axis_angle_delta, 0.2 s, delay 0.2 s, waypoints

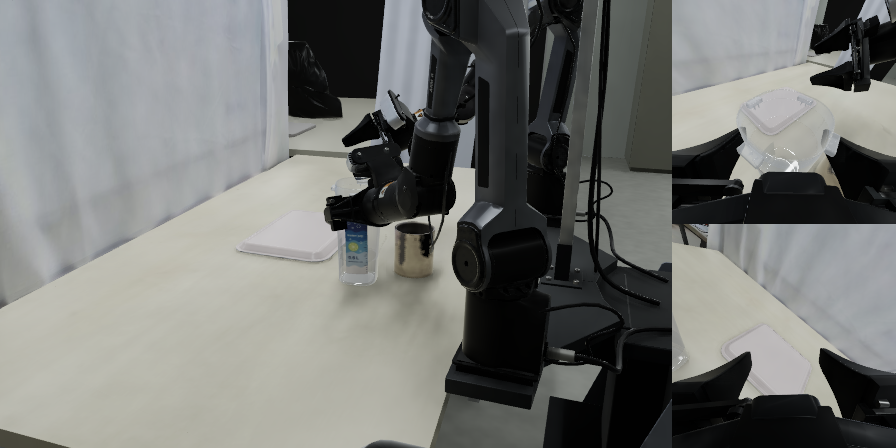R 332 -124 173, 85 32 -42, 51 -71 48, 89. L 260 48 124, 67 -65 -37, -69 -72 2, 100. Camera -68 944 425, 36 -87 -32, -93 -38 -1

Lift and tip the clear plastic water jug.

right position: -1.1 -0.3 0.9; rotation: 0.88 0.23 -0.41 19.5; gripper: 9.2
left position: 0.1 -0.1 1.3; rotation: -0.03 -1.00 0.03 1.5; gripper: 5.2
